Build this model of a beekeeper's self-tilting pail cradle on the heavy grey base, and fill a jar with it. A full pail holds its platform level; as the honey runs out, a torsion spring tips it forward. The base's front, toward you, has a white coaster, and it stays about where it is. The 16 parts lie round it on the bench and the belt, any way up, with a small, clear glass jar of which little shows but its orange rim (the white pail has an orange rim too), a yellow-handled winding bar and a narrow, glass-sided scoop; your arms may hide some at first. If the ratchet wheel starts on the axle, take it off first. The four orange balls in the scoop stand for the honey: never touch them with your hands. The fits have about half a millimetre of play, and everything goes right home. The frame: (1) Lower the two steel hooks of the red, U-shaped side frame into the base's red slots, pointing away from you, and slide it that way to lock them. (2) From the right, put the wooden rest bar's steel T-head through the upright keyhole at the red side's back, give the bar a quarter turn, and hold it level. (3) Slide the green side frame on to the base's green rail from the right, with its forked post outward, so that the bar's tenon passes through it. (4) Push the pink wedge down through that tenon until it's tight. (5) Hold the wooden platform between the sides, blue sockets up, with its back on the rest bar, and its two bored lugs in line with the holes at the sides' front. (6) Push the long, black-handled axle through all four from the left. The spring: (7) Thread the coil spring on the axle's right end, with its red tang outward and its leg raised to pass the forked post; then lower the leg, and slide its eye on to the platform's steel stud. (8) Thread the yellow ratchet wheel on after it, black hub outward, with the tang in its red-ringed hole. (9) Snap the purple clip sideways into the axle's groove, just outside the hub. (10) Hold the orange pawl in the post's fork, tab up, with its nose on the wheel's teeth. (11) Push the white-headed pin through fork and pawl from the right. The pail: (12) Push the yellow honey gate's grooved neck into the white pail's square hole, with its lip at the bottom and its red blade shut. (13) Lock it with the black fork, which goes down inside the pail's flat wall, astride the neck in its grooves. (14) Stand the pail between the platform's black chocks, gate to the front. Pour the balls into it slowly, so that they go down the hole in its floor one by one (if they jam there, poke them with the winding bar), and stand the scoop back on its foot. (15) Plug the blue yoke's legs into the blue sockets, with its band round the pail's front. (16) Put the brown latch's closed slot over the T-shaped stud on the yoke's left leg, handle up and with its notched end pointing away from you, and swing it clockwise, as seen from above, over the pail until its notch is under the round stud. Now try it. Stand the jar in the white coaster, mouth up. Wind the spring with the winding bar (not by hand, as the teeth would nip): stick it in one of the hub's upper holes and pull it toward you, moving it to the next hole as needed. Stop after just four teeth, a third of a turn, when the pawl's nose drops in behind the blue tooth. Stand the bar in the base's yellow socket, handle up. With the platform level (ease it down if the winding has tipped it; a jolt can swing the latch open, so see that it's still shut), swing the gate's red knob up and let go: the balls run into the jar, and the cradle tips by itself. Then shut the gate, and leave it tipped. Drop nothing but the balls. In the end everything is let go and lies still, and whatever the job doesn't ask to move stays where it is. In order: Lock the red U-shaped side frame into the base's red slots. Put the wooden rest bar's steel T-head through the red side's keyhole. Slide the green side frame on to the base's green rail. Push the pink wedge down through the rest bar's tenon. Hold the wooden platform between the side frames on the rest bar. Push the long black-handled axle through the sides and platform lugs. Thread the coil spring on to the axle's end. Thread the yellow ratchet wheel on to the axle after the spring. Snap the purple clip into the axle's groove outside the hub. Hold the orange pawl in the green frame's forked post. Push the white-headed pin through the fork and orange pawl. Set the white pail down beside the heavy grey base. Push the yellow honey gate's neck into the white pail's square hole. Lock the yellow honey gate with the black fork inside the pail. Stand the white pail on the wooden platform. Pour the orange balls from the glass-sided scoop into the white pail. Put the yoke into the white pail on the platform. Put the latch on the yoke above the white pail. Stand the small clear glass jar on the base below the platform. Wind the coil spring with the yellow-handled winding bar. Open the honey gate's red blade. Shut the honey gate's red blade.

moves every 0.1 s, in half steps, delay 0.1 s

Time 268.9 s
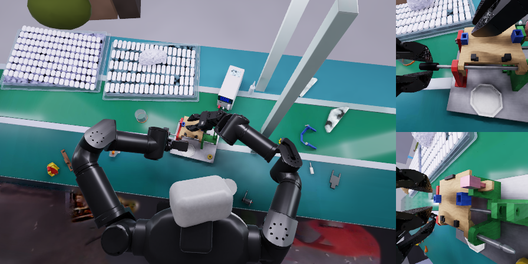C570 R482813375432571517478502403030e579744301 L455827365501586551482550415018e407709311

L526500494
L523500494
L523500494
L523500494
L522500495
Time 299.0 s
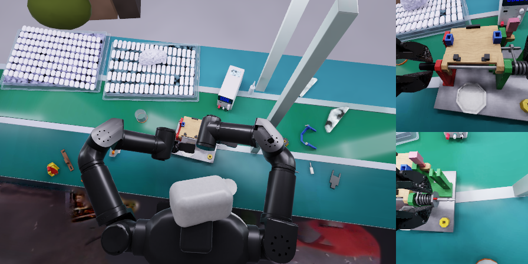C570 R513826353504599516478517404027e563716313 L463827363503586550482550415018e412710313

R496500501501500502508
R503500497
R502502496
R501502494
R501502494
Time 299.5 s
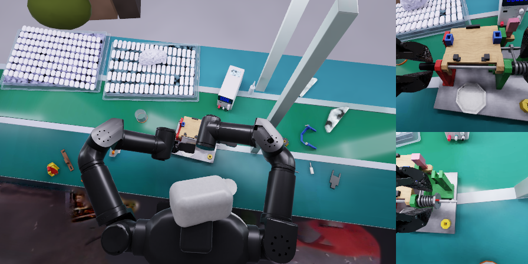C570 R512826354503598518478518404035e563716313 L463827363503586550482550415018e412710313

R501490492
R501478489
R502470490
R502468493
R502470493
R502474493
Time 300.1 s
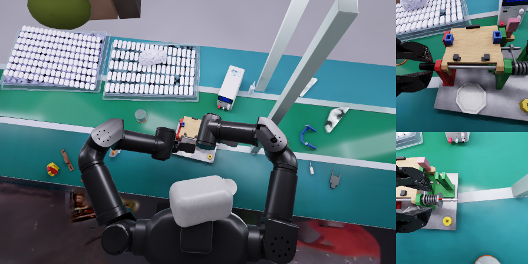C570 R512820352503598517478517404035e564713313 L463827363503586550482550415018e412710313

R503486495
R502494496e496488501
R503500495e496490501
R505500496
R503502495
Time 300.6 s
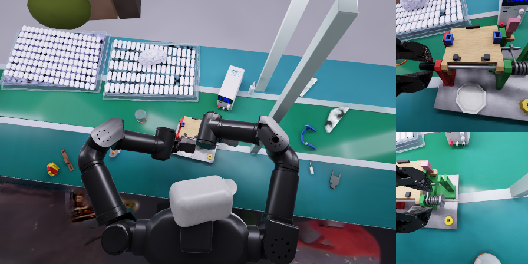C570 R512817352503598517478518404035e565710313 L463827363503586550482550415018e412710313

R501502494
R501502494
R499502496
R500500497
R502500496
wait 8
R503470497e504482499
R511410488e523450494
R508390491e531440490
R498432501e518464493
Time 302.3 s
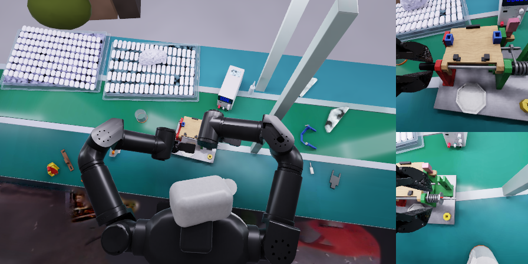C570 R514808349504599516478516404035e567706313 L463827363503586550482550415018e412710313

R496482501
hold
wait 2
R509504498501502502500e510500497
R539518494501506502500e535500492
R584538483501514502500e567498482
